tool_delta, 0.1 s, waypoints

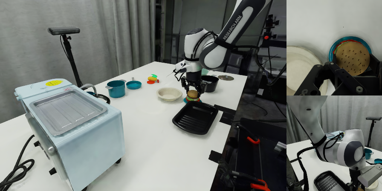R 275 381 727, 17 97 18, 70 1 -71, 65. Camera 431, -1 46 89, 100 3 0

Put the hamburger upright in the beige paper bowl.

R509501463499499500460
